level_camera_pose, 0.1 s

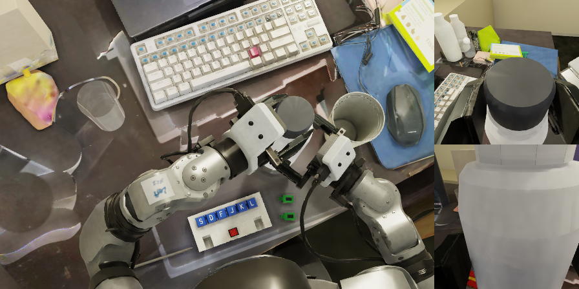R 101 809 188, -78 3 62, 62 1 78, 72. L 105 717 187, 78 27 56, 58 0 -81, 53. Camera 984, 0 98 20, 100 0 0
R525702297422503562562501578072 L526679297578527556558500419053

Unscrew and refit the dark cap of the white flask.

R525702297422503562562501578060 L527681297579527555558500418030
